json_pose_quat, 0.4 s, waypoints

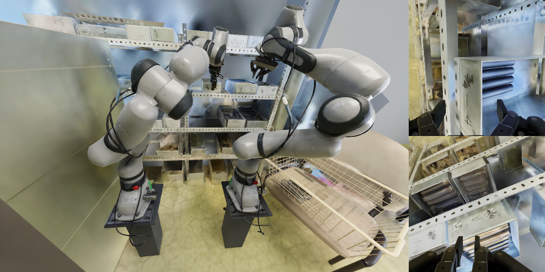R 374 -415 447, 62 0 -79, 30 92 24, 21. L 475 -152 362, 54 -1 -84, 84 1 54, 75. Camera -525 4 516, 86 -10 -50, -9 -99 5
{"right": {"position": [0.374, -0.415, 0.447], "rotation": [0.321, 0.184, 0.927, 0.064], "gripper": 0.021}, "left": {"position": [0.475, -0.152, 0.362], "rotation": [0.203, 0.677, 0.679, 0.196], "gripper": 0.075}}

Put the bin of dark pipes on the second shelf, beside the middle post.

{"right": {"position": [0.375, -0.415, 0.447], "gripper": 0.020}, "left": {"position": [0.410, -0.151, 0.408], "rotation": [0.197, 0.679, 0.680, 0.194]}}
